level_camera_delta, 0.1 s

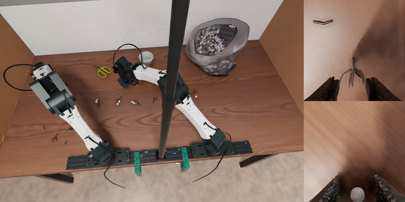R -185 865 644, -37 86 35, 68 0 74, 33. L -520 827 506, -14 99 1, 16 1 99, 27. Camera 879, -2 86 51, 100 2 0

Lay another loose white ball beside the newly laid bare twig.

R500500500500500500497 L500500500500500500501
